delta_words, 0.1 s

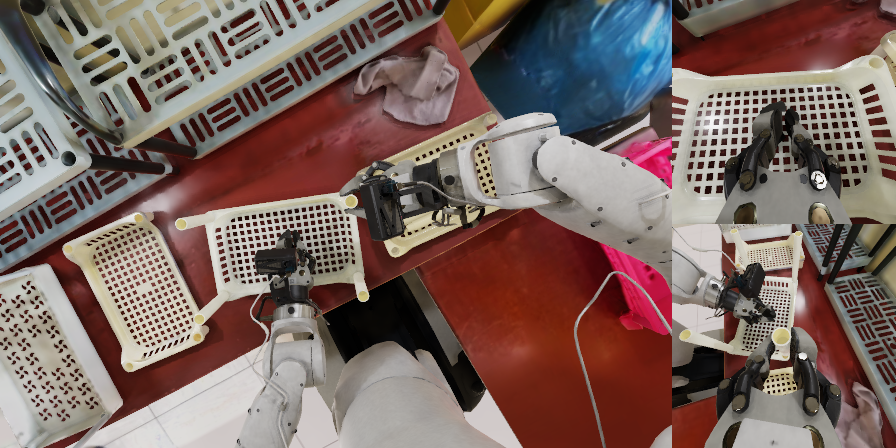R 21 529 -16, -86 47 -21, -24 0 97, 20. L -87 696 -93, -8 54 84, 100 1 9, 0. Camera 733, 0 100 -10, 100 0 0

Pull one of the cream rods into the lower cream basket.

R up 1 near 1 tipaway 0 close 20 L left 1 down 9 near 4 tipnear 2
